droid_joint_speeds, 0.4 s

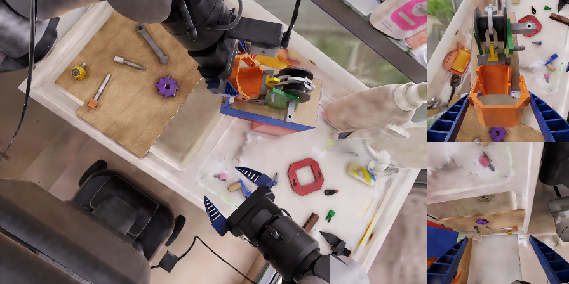R joints 10 -75 -23 -132 67 -71 -138, 268 -194 177, 16 64 -75, -97 23 -1, 98. L joints -88 33 -35 -79 80 88 97, 469 -66 281, 21 -54 -82, -92 -39 2, 86. Camera 249 -71 743, 15 -8 -98, 56 -81 15

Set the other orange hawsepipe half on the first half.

[0.00, 0.00, 0.00, 0.00, 0.00, 0.00, 0.00, 0.03, -0.01, -0.02, -0.02, 0.10, -0.02, -0.01, 0.03, 0.57]
